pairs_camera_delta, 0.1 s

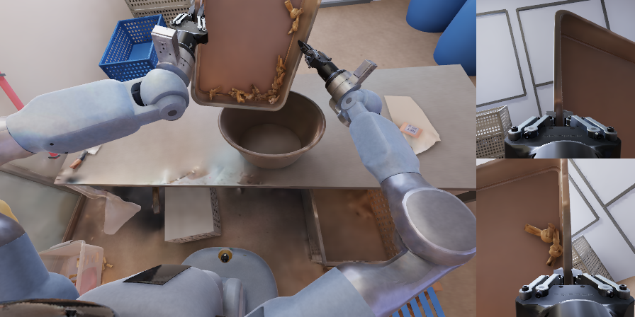R 211 -387 648, -48 -82 33, 77 -21 60, 12. L -100 -403 511, 18 -92 35, 98 20 2, 11. Camera 1380, -12 -44 -89

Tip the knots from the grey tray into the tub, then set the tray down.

R: position x=+7 y=+5 z=-6 rotation rx=+2.3 ry=-0.6 rz=+1.6 grip=-12 | L: position x=+6 y=+3 z=-7 rotation rx=+2.3 ry=-0.5 rz=+1.1 grip=-11
